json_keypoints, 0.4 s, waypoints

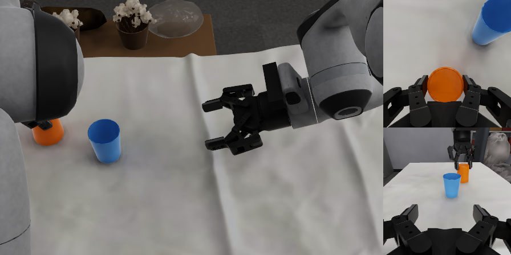R 539 -26 104, 3 95 -31, 100 -3 -1, 85. L 627 304 68, 8 -37 -93, -98 -21 0, 52. Camera -119 57 946, 61 -5 -79, -8 -100 0
{"right": {"points": [536.1, -139.9, 141.1, 486.8, -24.4, 103.9, 591.6, -27.5, 103.3]}, "left": {"points": [618.4, 348.5, 179.0, 592.1, 296.2, 68.2, 662.9, 311.4, 67.9]}}

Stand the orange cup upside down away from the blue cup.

{"right": {"points": [537.0, -139.6, 140.6, 488.1, -23.9, 103.6, 592.9, -27.2, 103.3]}, "left": {"points": [618.0, 350.7, 176.9, 576.3, 294.7, 66.0, 679.0, 316.9, 66.0]}}
